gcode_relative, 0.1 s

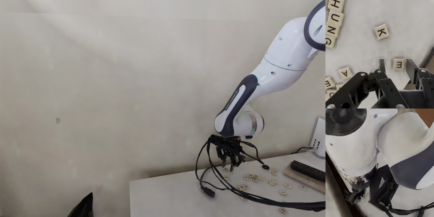R 613 -17 28, -2 1 -100, 94 34 -1, 38. Camera 113 523 545, 89 -34 -30, -36 -93 0

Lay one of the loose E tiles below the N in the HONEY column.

G91 G1 X0.0 Y0.0 Z0.0 A0.0 B0.0 C0.0 S38.4
